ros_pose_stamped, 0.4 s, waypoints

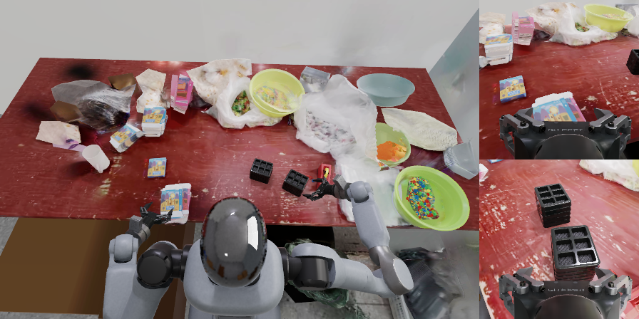R 463 -358 117, 41 56 -72, 80 -60 0, 102. L 309 346 201, 81 -20 -56, -25 -97 -3, 102. Camera -142 -9 1359, 52 1 -85, 3 -100 1
right_pose: {position: {x: 0.4634, y: -0.3577, z: 0.1168}, orientation: {x: -0.829, y: -0.417, z: -0.333, w: 0.168}}
right_gripper: {position: 0.1018}
left_pose: {position: {x: 0.3090, y: 0.3456, z: 0.2013}, orientation: {x: 0.874, y: -0.118, z: 0.469, w: 0.048}}
left_gripper: {position: 0.1018}

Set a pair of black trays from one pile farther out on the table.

right_pose: {position: {x: 0.4990, y: -0.3597, z: 0.1037}, orientation: {x: -0.806, y: -0.471, z: -0.309, w: 0.182}}
